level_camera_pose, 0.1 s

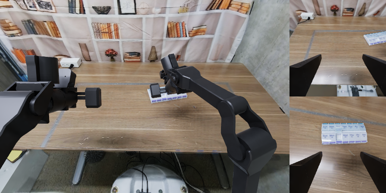R 113 483 502, -1 82 58, 99 -8 13, 81. L -231 357 350, 1 66 75, 100 -1 -1, 86. Camera 632, -1 72 70, 100 1 0
R528621376499582558599492513081 L442589338501566575600499499086

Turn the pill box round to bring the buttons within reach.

R520628385499585553598491515081 L442589337
